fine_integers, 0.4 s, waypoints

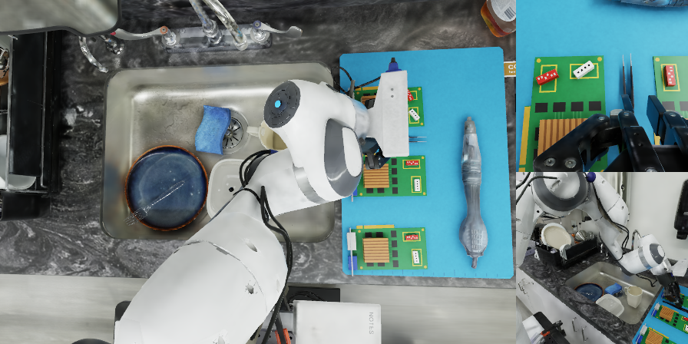R 577 -342 41, -1 -59 -81, -100 0 1, 21. Camera 444 -185 865, 8 13 -99, 2 -99 -13
57703,-34209,4122,18653,-18472,5920,2115

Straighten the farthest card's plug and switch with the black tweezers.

58180,-35356,1950,18557,-18813,5825,2113
